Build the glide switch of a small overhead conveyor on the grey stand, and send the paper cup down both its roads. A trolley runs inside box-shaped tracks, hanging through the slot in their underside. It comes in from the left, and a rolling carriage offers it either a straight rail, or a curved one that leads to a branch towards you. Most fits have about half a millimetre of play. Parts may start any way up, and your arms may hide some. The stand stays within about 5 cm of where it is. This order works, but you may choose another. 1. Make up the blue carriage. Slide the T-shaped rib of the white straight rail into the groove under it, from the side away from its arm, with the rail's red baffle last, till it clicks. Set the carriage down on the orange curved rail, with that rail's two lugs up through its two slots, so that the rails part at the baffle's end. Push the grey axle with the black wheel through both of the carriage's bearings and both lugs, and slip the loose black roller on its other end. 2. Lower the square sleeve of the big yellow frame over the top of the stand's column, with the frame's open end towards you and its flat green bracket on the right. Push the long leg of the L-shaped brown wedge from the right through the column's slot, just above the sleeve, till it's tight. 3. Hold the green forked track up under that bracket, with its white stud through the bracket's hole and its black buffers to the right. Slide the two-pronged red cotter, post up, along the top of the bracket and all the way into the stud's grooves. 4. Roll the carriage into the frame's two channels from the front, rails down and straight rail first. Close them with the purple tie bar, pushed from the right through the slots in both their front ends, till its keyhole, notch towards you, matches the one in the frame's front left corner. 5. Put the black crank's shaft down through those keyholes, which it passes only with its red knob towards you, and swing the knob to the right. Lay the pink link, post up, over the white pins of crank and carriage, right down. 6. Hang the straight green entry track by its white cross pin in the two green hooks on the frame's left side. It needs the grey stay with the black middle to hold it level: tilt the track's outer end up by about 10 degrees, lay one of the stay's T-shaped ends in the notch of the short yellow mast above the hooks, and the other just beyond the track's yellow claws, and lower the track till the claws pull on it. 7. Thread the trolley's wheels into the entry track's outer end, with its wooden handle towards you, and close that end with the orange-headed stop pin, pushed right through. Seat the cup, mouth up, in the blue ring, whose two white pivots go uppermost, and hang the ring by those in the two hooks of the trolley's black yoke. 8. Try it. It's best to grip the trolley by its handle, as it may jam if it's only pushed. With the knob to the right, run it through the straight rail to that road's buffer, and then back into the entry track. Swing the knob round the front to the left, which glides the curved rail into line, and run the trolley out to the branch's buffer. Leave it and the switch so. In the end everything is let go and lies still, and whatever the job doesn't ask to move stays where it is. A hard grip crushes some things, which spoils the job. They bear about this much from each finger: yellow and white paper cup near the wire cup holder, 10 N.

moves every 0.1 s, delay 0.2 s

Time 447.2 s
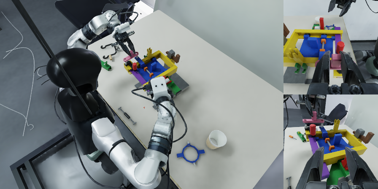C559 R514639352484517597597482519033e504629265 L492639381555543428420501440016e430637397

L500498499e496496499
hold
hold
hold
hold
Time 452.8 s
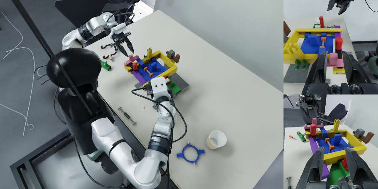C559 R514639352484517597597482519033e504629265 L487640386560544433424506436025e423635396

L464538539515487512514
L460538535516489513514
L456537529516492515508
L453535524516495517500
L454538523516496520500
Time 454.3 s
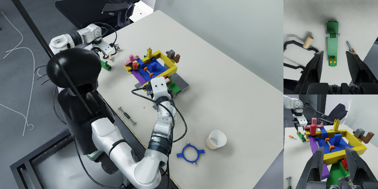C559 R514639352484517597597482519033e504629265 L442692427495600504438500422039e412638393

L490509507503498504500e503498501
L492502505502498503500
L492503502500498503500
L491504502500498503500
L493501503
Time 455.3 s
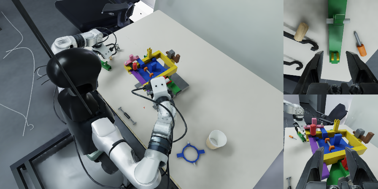C559 R514639352484517597597482519033e504629265 L438697430489599508440500420039e414639394

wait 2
L500507501500499499500
L499512501
L499513501
L499512500
L499512499
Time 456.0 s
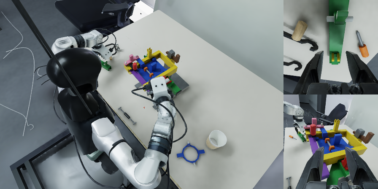C559 R514639352484517597597482519033e504629265 L437700431489599509441501420039e414640394

L499511499
L499510499
L499509499
L499509499
L500509499
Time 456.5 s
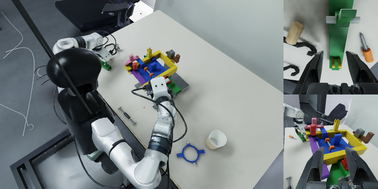C559 R514639352484517597597482519033e504629265 L437704431489599509440501420039e415641394

L500507499
L499504498
L499502498499499500461
L499502498499500500461
L500502498500500500475
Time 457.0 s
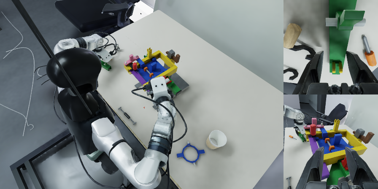C559 R514639352484517597597482519033e504629265 L437705431489599509440501420026e415642394

L499502498499500500475
L499502498499500500475
L500502498
L500501498
L500501498
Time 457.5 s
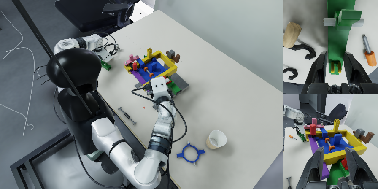C559 R514639352484517597597482519033e504629265 L437705431490599510441502419026e415642394

L500501498
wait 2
R500500500500500500508 L500499500
R500500500500500500508 L500496500
R499500500500500500505 L500493500
R500500500 L500490501
L504487502502500498490
L509486502502502496490
L514488501502503493490
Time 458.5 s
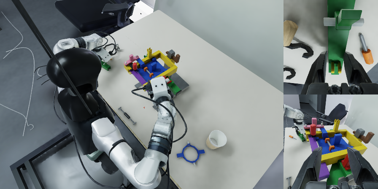C559 R514639352484517597597483519040e504629265 L436704430488599508441500419026e415642394

L517489501502504492490
L519490500502504491490
L518489500502504491490
L517487501502504491490
L516486501502504492490
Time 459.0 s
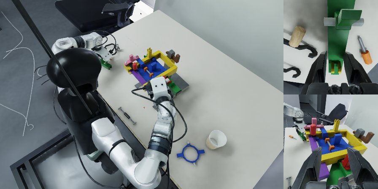C559 R514639352484517597597483519040e504629265 L440702429496600508439504421026e413640394

L516485501502504493490
L516484501503504493490
L516483501503504493490
L515483501503504493490
L517483500503505492490
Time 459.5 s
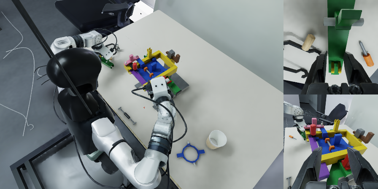C559 R514639352484517597597483519040e504629265 L443698429503600509436509424026e412639393

L517482500503506491490
L530469496505511485490
L542456492507515478490
L550447487508519474490
L550446483508520474490
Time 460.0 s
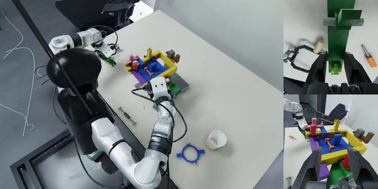C559 R514639352484517597597483519040e504629265 L451690428519597511431522431026e411636392

L551444481509521474490
L549443481510521474490
L549443483511521472490
L548442485512520471490
L549440488512518469490
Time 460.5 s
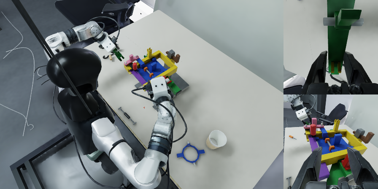C559 R514639352484517597597483519040e504629265 L470670421555583510428553456026e410633391

L548438493512517468490
L545437496510515467490
L543435496510514467490
L541437491509514468490
L539436488508514468490
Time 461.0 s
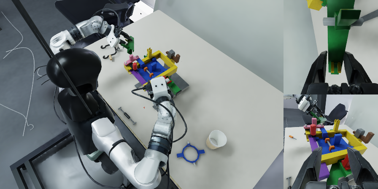C559 R514639352484517597597483519040e504629265 L492650416586552499449584481026e416635394

L538439480507515469490
L535440477506515470490
L533445468504517473490
L532449463503518475490
L524458466502515480490
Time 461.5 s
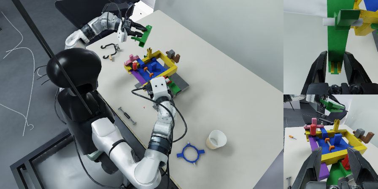C559 R514639352484517597597483519040e504629265 L510630406597515479484599496026e431637396

L515465474502511484490
L505476486502506490490
L501481493501503493490
L499485497501501495490
L499485497501500495490
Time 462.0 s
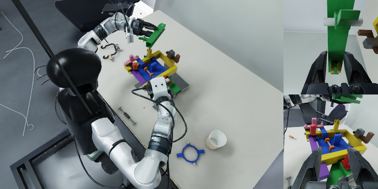C559 R514639352484517597597483519040e504629265 L518621396593500464500600499026e442637395

L499485496501500496490
L499485496501501496490
L499489494501502497490
L499493496
L499497500
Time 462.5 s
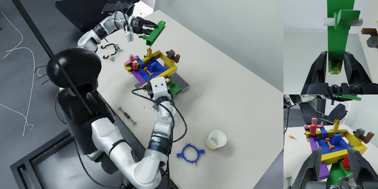C559 R514639352484517597597483519040e504629265 L518618395593497463503600500026e442637395

L500498501
hold
hold
hold
hold
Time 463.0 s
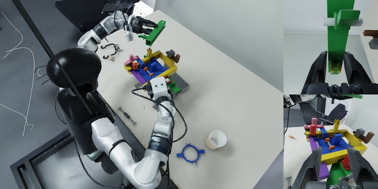C559 R514639352484517597597483519040e505629265 L518618395593496464503600499026e442636395

hold
Re500501500
R501499500501500497500e500502499
R503500498501500494500e501505498
R505501497502500490500e501509498
R506499498502500487500e502512498
R507500499502499484500e504514499
R509503499501500482500e505516501
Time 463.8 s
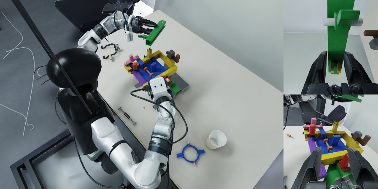C559 R514637352484515598594471519040e505632265 L518618395593496464504600499026e442636395

R511505501501500480500e506518502
R511503504502501478500e508519505
R511502507502501477500e510520509
R510503510501501476500e511519512
R510502514501501475500e513518517
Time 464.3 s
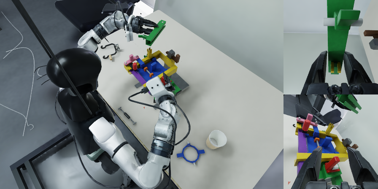C559 R518635353487512598580443517040e508640267 L518618395593496464504600499026e442636395

R508500518502501475500e514516520
R506498521502501475500e514514524
R504495523502501474500e514510526
R501491525502501474500e513506529
R499488526502502474500e512503530
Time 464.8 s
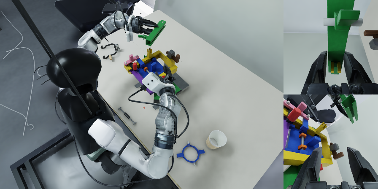C559 R519631361491509599553416513040e514646276 L518618395593496464504600499026e442636395

R495486526503502474500e511500530
R493484525504502475500e509497529
R491483523504502477500e507495528
R490482521504502479500e505494526
R489484518504502482500e504493523
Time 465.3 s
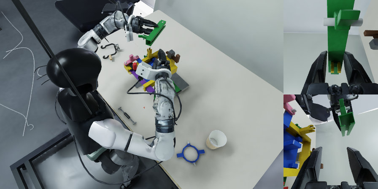C559 R516623372494505600518402506040e519647289 L518618395593496464504600499026e442636395

R490486515503502485500e502493518
R491489511503501488500e501494514
R494493507502501492500e501497509
R497497503501501496500e500499504
R498498501
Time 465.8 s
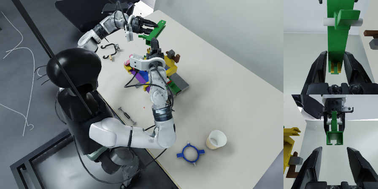C559 R512617378496501600498400501040e520644297 L518618395593496464504600499026e442636395

R497498501
R497498501
R497498501
R498499500
R498499500
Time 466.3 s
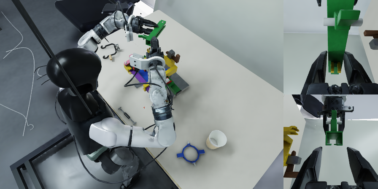C559 R513616378497501600497400501040e520644297 L518618395593496464504600499026e442636395

hold
R499499506501499499500
R499501511
R500500510
R503501509
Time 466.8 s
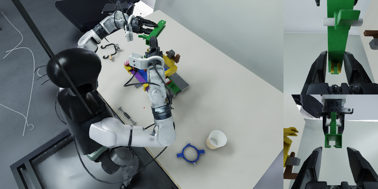C559 R511616380495500600495400500040e520644299 L518618395593496464504600499026e442636395

R502500509
R501500509
R501500509
R501500507
R501499507
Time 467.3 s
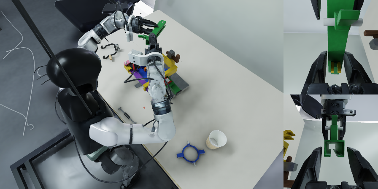C559 R511616384495500600495400500040e520644302 L518618395593496464504600499026e442636395

R501499506
R501499504
R502500502
R501499501501500500460
R501499500501499500460
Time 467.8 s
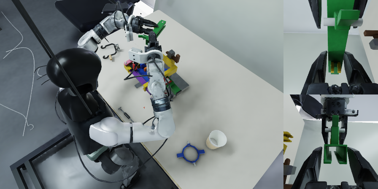C559 R511617386496500600495400500040e520643304 L518618395593496464504600499026e442636395

R500499500501499500474
R500498500501500501475
R500499500501500501475
hold
hold
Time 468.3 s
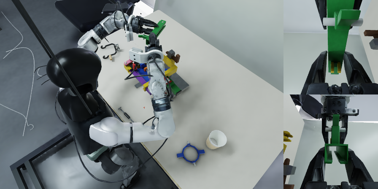C559 R512617387496500600496400500026e520643305 L518618395593496464503600499026e442636395

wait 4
L500499500500500500514
L500499500500500500513
L500500501500500500510
L500502501
L500502502
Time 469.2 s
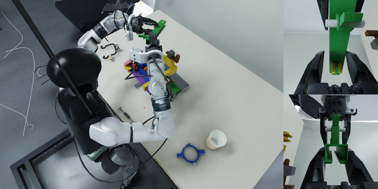C559 R512617387496499600496400499026e520644305 L518617395593496463504600499037e442636395

L500502503
L493502505
L488502507
L486502506
L492501498
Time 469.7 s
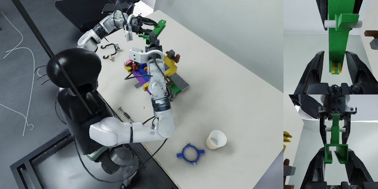C559 R512617387496499600496400499026e520644305 L516617398594496465504600499037e441636395

L493501497
L493501498
L492502499
L492501499
L492502499
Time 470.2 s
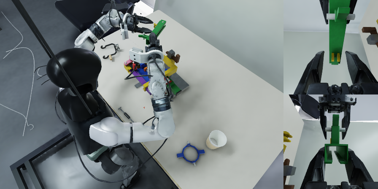C559 R512617387496499600496400499026e520644305 L512617399594496465504600499037e438637396

L493502499
L496502497
L498501497
L500502497
L500502497
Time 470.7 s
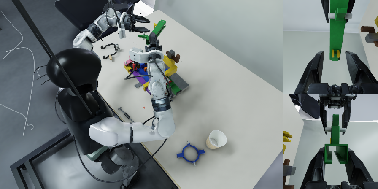C559 R512617387496499600496400499026e520644305 L510617399593496465504600499037e436637396

L500502498
L500502498
L500501498
L500501498
L500501498
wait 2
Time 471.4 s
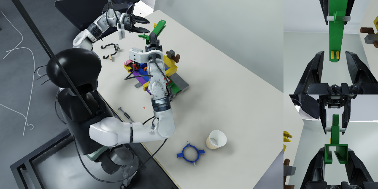C559 R512617387496499600496400499026e520644305 L510618398593496463504600499037e436637396

hold
hold
R498497498500498508490 L497501501497500496500
R495495497500496516490 L494503500494500493500
R492492496500493527490 L491505498488500485500
R490491496500492534490 L490504494484500478500
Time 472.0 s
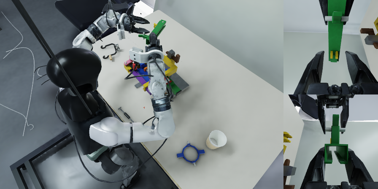C559 R512615386495499600503400499026e520644305 L509619399593491464507600495037e434640396

R489491495499490538490 L481501498484497473500
R488492494499489538490 L472493503486494471500
R487495493498488538490 L472491505490493475500
R486495493498488537490 L478490502492494479500
R489497495498490529490 L488492500496497488500
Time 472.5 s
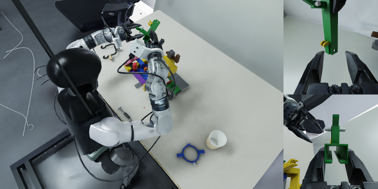C559 R507611384483493598554416503026e519647310 L501622401585453478541587472037e424649396

R493500496498493520490 L494494499500498494500
R495503498498495513490 L498496500
R494503499498496509490 L499498500
R494503499498496508490
R494503500498497507490
